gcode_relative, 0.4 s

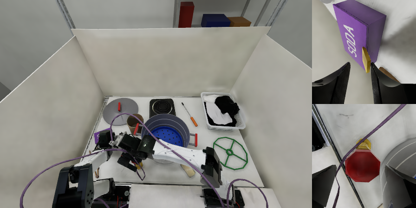R 145 170 161, 15 46 -88, 94 -33 -2, 86. L 293 424 65, 66 33 -67, -61 -29 -74, 34. Camera -75 35 873, 65 4 -76, 3 -100 -2

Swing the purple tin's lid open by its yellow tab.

T1 G91 G1 X-0.1 Y-0.3 Z0.0 A0.2 B-0.4 C0.0 S85.6
T2 G91 G1 X0.4 Y-0.2 Z0.3 A0.0 B0.0 C0.0 S33.8
